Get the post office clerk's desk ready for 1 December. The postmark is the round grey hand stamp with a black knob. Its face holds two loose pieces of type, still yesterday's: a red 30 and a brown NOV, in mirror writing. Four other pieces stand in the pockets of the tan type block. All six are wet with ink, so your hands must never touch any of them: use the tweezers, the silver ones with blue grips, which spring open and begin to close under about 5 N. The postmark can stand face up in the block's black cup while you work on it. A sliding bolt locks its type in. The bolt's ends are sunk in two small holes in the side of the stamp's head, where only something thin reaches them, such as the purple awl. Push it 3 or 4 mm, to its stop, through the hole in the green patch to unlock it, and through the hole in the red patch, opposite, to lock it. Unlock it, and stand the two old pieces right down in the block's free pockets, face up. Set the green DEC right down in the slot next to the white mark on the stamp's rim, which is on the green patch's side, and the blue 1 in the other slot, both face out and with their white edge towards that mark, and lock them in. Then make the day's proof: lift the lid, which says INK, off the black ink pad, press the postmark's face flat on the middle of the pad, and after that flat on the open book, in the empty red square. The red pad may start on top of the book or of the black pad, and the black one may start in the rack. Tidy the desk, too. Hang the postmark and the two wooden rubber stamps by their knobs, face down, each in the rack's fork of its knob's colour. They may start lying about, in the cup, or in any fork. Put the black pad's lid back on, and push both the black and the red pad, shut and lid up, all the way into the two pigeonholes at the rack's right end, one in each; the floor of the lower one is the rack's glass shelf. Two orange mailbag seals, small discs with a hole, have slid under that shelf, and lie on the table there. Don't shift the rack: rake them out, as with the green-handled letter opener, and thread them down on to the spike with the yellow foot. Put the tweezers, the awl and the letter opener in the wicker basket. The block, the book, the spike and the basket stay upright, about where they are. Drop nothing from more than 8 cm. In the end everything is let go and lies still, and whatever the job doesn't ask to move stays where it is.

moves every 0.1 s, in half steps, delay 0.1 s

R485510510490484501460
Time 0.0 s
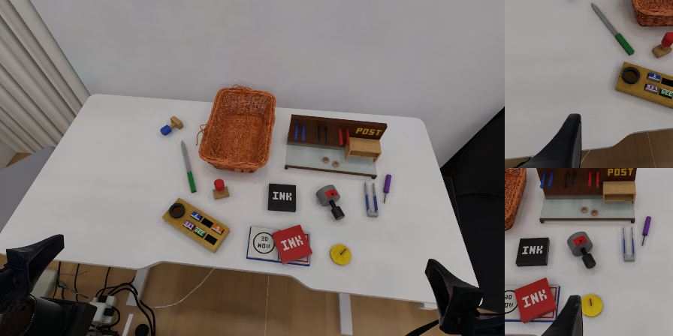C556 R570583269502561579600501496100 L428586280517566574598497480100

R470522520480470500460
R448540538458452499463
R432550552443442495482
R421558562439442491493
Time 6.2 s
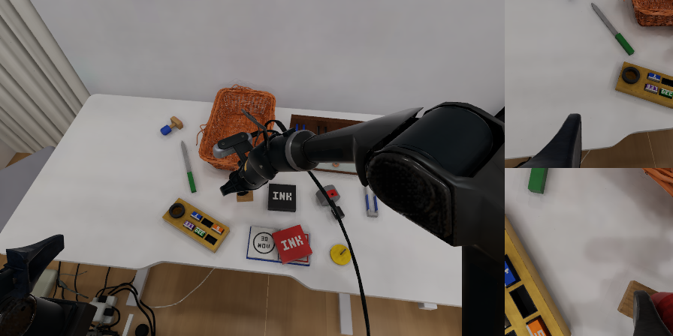C556 R500642332479594528586504550025 L428586280517566573598497480100

R665456480482590486490
R665464495484596484490
R659474513492602483490
R652482526496602480490
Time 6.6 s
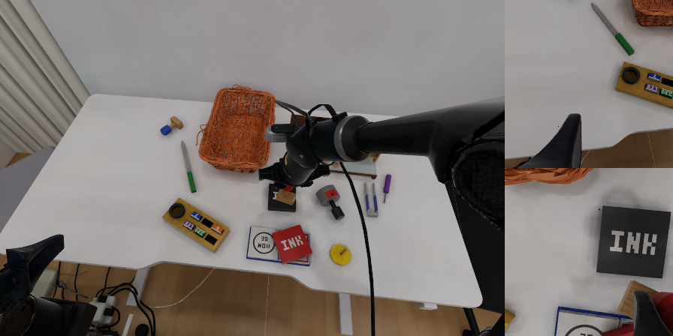C556 R530634330502597523600499494025 L428586280517566573598497480100

R643494548504602479490
R633498567510602479490
R621508590518602478490
R615516603521600477490
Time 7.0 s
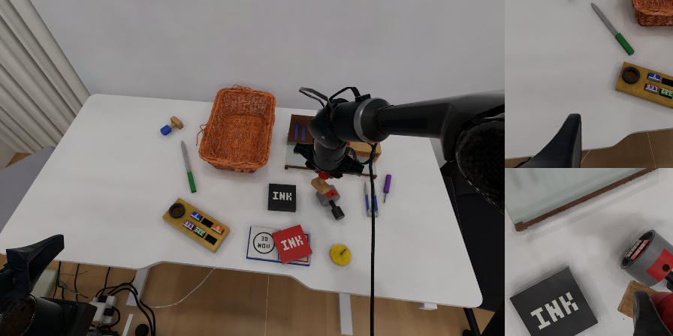C556 R549634338522596520584492447025 L428586280517566573598497480100

R602522611528592479490
R592526612532586480490
R563518587524558485490
R540508564515534488490
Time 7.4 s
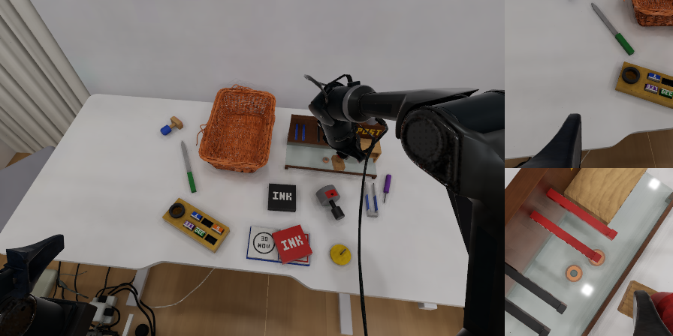C556 R566639357542589518543498410025 L428586280517566573598497480100

R522498532505514491490
R512494515501508494490
R508494503502504496490
R508496501
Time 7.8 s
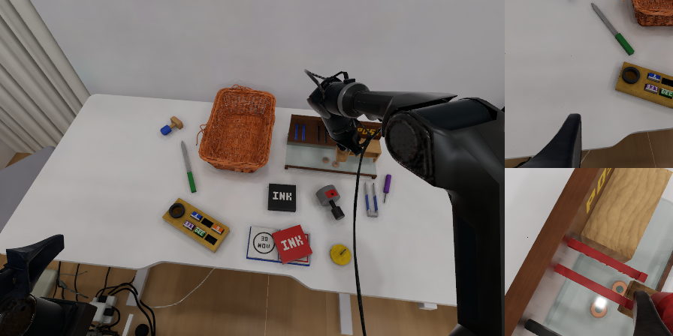C556 R568640361544588518539499408025 L428586280517566573598497480100

R508496501
R508496501
R508496501
R506498499
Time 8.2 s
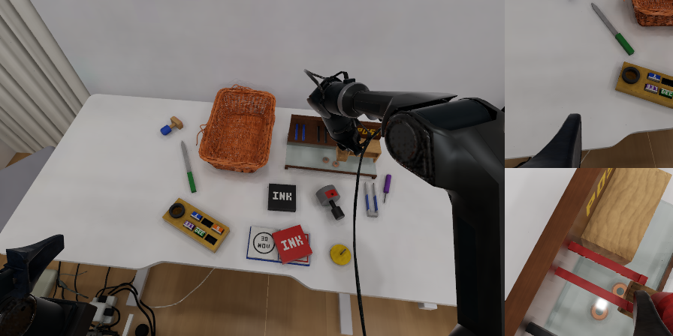C556 R568639361545587518538499408025 L428586280517566573598497480100

hold
hold
hold
hold
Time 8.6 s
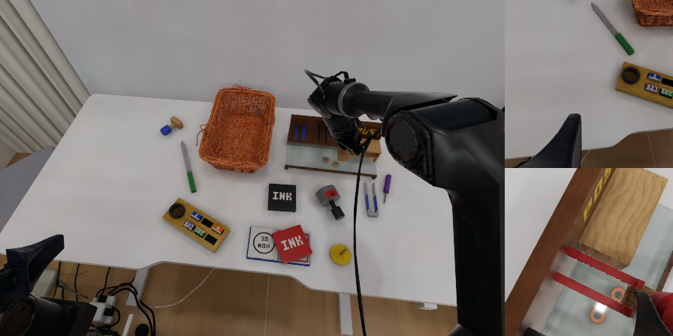C556 R569639361546587518538499407025 L428586280517566573598497480100

R500500502
R500500504
R501500506
R501500506
R503502506
R503502506
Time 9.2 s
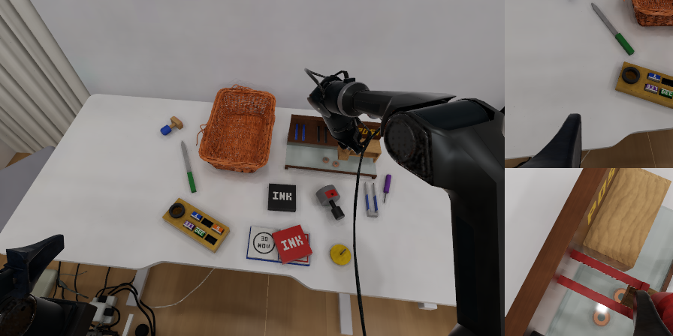C556 R569639362546587518537500407025 L428586280517566573598497480100

R501502508
R501502508
R499502508
R499502506
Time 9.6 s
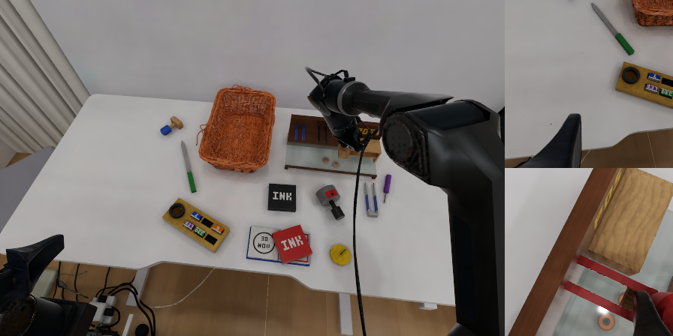C556 R570639364546587518537500407025 L428586280517566573598497480100

R499502506
R499500506
R499502510
R502502514
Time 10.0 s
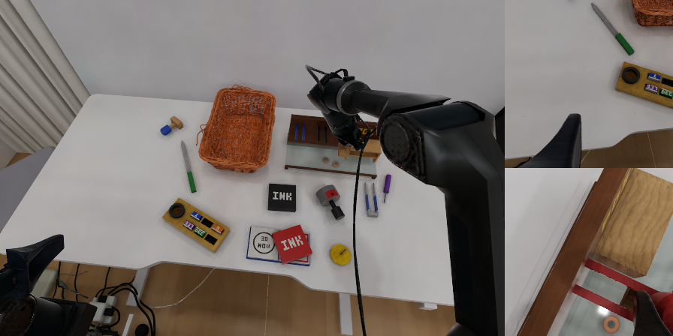C556 R570639366547587518537500407025 L428586280517566573598497480100

R503502522
R504502530
R503508524
R502516516
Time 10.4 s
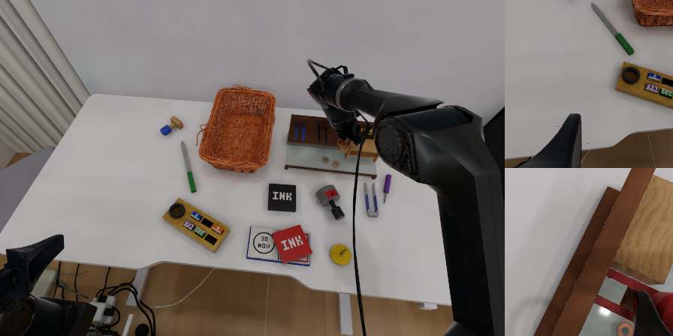C556 R570640370546587519537500407025 L428586280517566573598497480100

R500514504
R498510500
hold
hold
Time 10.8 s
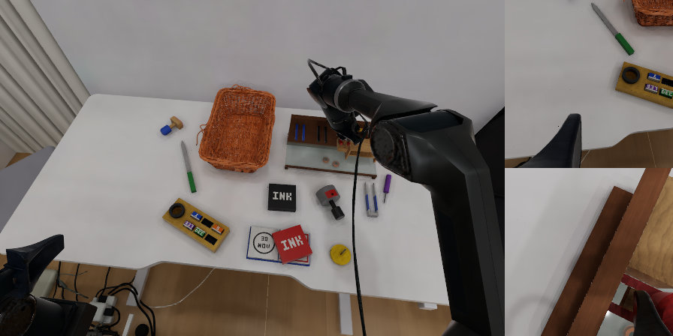C556 R570641371546587518537500407025 L428586280517566573598497480100

hold
hold
R500500498500498502514
R498500500500500502512
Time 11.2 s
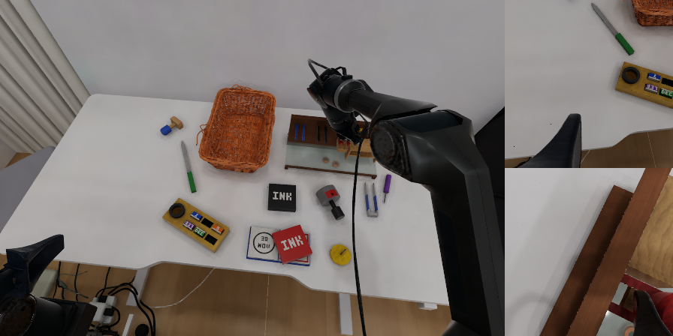C556 R570641371546587518537499407028 L428586280517566573598497480100

R498500500500500502508
hold
hold
hold
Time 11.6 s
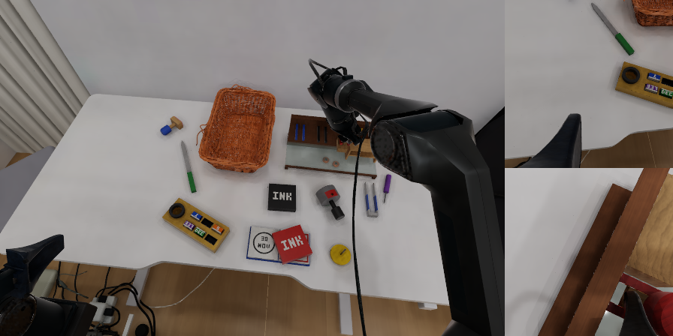C556 R570641371545587518537500407036 L428586280517566573598497480100

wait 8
R485474492 L499508512485490496460
R470448485 L499518524469478492460
R464434482 L499530544446464484463
R457432479 L503534560431454476482
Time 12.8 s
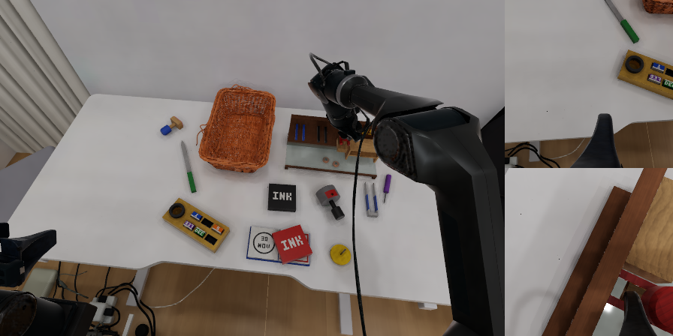C556 R569637371545587519537501407036 L427589282513574566599494487060

R470458481 L505538574428448468494
R484480488 L506542582427444464500
R493492495 L507552596433438462500
R496496496 L507558606437432461500
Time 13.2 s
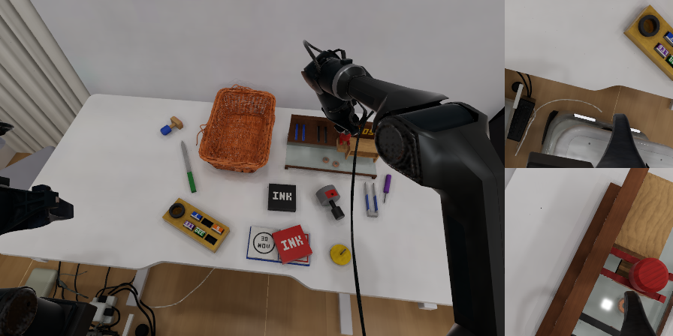C556 R565630369545587519537501407036 L427596293512595530596481522049

R496496496 L506566620445424462500
R496496496 L505572630449418464500
R496498498 L507580642458414467500
R496498498 L506584648466410470500
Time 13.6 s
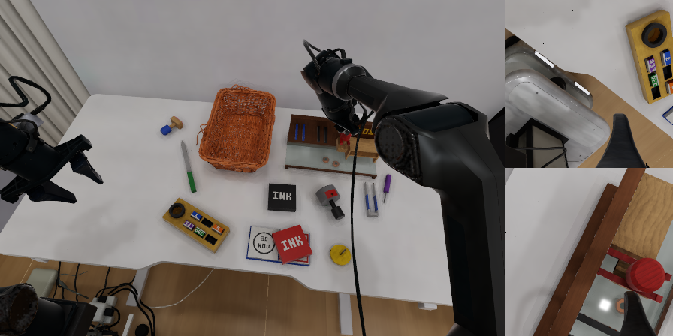C556 R565630368546587518537500407036 L428610315527596501568480570049

L506588654473410473500
L506588654477410477500
L504588657481412478500
L502586655485412480500
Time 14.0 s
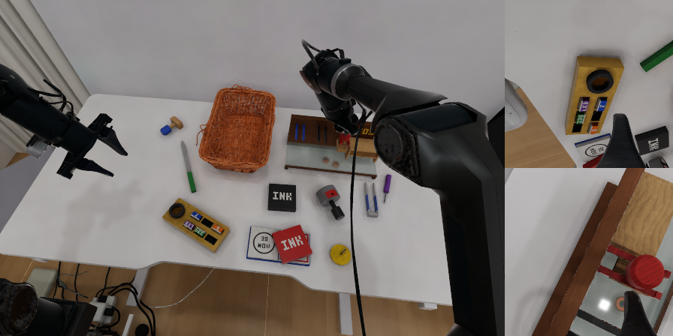C556 R564630368546587518537499407036 L429625340538592502524487596049

L502586657487412479500
L504586655490414481500
L504586657493414479500
L506586654495416478500
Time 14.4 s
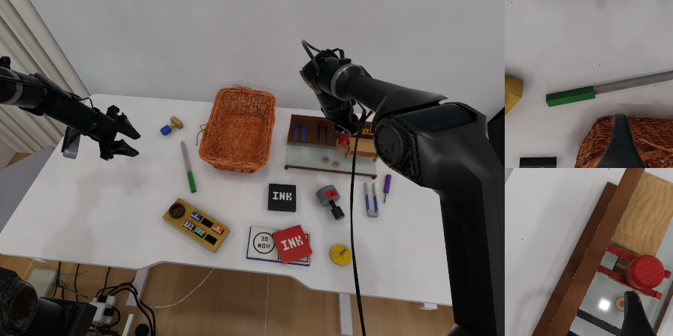C556 R564630368546587518537499407036 L428639362542589514481493598049

L506584652497418476500
L504582653499418476500
L504564620502434480500
L505546590502450484500
